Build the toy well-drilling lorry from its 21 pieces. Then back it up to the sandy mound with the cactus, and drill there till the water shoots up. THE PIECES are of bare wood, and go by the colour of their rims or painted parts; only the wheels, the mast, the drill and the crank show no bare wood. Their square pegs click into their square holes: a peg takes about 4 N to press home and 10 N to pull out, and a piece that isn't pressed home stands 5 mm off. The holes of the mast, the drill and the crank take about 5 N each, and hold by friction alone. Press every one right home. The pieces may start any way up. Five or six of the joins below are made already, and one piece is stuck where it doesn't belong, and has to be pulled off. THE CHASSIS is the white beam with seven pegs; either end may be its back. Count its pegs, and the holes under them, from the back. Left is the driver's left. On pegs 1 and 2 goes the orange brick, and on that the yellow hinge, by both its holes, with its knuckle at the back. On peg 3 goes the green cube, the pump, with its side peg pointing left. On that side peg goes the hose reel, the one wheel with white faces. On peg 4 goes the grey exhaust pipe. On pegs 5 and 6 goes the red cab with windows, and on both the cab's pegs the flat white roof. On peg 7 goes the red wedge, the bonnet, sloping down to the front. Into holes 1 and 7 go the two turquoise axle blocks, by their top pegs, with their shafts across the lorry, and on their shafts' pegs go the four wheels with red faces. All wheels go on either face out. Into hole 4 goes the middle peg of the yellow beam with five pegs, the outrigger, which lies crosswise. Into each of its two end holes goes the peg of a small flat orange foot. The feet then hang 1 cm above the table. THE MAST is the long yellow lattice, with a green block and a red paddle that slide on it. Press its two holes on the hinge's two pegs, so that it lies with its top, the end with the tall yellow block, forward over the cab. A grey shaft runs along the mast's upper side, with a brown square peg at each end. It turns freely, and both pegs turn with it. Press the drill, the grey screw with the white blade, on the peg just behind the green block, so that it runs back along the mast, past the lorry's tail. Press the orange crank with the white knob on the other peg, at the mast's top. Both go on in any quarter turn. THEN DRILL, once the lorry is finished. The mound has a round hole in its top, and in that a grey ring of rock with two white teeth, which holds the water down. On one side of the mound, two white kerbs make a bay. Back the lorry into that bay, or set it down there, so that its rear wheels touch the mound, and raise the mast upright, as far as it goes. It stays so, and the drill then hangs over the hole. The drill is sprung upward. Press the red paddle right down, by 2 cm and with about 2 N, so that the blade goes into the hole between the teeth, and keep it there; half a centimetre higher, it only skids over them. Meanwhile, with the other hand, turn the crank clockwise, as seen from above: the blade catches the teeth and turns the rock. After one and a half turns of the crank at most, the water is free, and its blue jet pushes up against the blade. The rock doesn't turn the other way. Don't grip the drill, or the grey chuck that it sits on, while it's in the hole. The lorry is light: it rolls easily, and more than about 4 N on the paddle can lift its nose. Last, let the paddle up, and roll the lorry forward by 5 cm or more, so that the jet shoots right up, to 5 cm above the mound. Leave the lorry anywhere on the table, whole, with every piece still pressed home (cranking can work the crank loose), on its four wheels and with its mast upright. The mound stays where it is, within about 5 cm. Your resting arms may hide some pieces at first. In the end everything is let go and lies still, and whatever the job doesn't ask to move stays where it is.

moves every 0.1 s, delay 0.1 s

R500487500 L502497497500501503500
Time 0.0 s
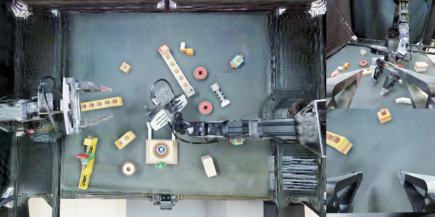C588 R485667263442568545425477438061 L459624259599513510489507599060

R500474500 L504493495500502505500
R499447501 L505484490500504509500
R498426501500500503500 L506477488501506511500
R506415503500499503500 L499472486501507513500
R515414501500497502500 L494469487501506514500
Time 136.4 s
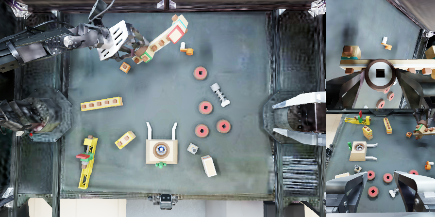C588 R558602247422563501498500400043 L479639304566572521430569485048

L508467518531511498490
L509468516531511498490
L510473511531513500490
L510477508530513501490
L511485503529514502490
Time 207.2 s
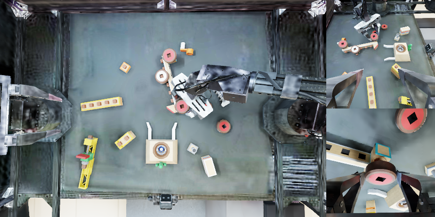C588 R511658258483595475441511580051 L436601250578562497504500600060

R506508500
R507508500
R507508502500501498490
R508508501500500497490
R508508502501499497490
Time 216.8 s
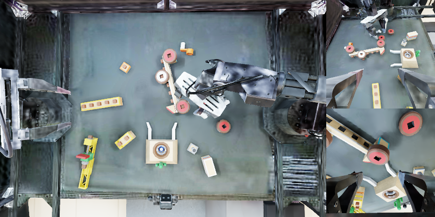C588 R514643257478595480421494561060 L445600256581558507496494600060

R523464489515468514500 L558483550516489487500
R524467489516468514500 L559484551518492487500
R525469490517468514500 L559486550519494488500
R526471491518468514500 L560493548519498488500
R527473491519468514500 L560497546519502489500
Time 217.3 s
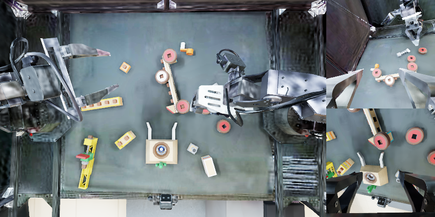C588 R523626253463592488407464510060 L471598277587540530481471594060

R527475491520469514500 L558508542518507490500
R527477492520469513500 L556517538517511491500
R528479493521470512500 L550531529513517493500
R528481494522471512500 L544541523510521494500
R528484494523471512500 L530553515504524496500
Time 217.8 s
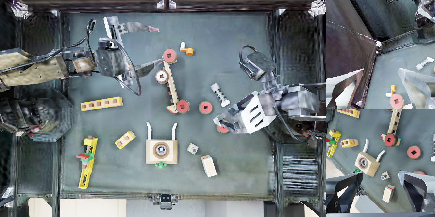C588 R535613249448585495425451455060 L496610293594524523491453588060

R528485496524471512500 L520557507499526497500
R528487496525472512500 L505559500493527498500
R527488496526473512500 L495560495489527498500
R527491497526474511500 L482556489484526497500
R526494498526475510500 L472551487480525497500
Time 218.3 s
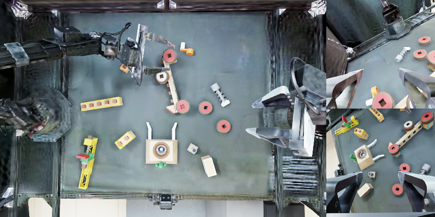C588 R548604248432574499465466413060 L501640293596523482526460588060

R522496499524479509500 L468539486480522497500
R519498500522482508500 L468530487480519497500
R513501499517486505500 L484520489487511497500
R510503500513490503500 L499513491494506497500
R504506500507494501500 L505504495
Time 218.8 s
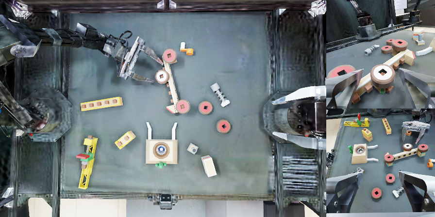C588 R558600248422563501495496400060 L490659287587512452549485586060

R500507499503497499500 L505496497
R497508500 L504491500
R497508500 L503490500
R496508500 L503490501
R497507500 L502490501
R497507499 L502490500
R496507500 L502491501
R497508500 L502490500
R497508500 L502490500
R496508500 L502490500
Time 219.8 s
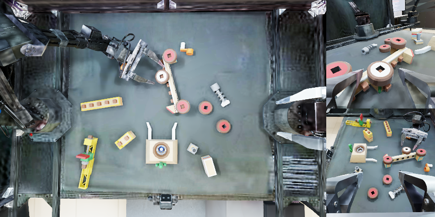C588 R559599247421561501499501400060 L491662286586511450551486585060

R496508500 L502490501
R497508500 L502491500
R497508500 L507493498502500498500
R496508500 L512495496503500497500
R496508499 L516498493503500497500
R496508500 L517498493503499497500
